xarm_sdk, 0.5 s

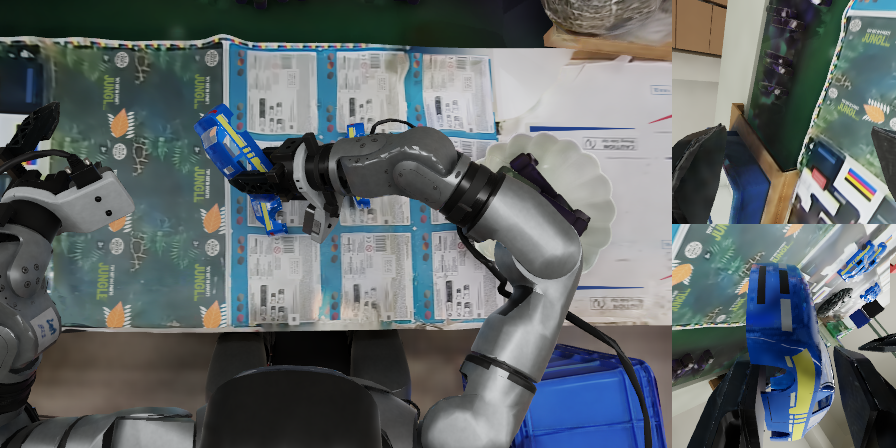R 285 74 203, 9 80 -59, -68 48 55, 37. L 303 250 262, 85 -12 -51, -53 -24 -81, 80. Camera 143 3 872, 12 -5 -99, 0 -100 5
right.set_servo_cartesian([285.4, 73.6, 202.8, 136.9, 36.2, -154.2])
right.set_gripper_position(394)
left.set_servo_cartesian([302.7, 249.9, 262.2, -122.3, -15.5, -88.5])
left.set_gripper_position(850)

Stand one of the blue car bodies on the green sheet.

right.set_servo_cartesian([285.6, 73.6, 202.7, 137.0, 36.3, -154.1])
right.set_gripper_position(0)
left.set_servo_cartesian([302.6, 158.0, 263.0, -119.1, 13.3, -120.1])
